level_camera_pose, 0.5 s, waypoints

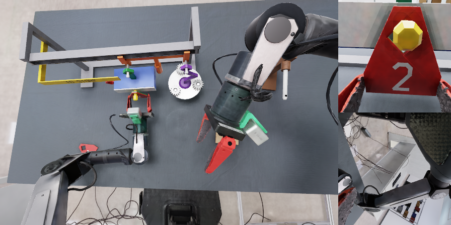R 47 339 -25, -38 45 -81, 3 -87 -50, 97. L -165 620 155, -5 2 100, 100 -1 5, 72. Camera 717, -7 99 15, 100 7 0
R512585244462545419503413450097 L459655289495502600600499505072

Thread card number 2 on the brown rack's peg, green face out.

R512585244462545419503413450098 L460654285495502600600500505056
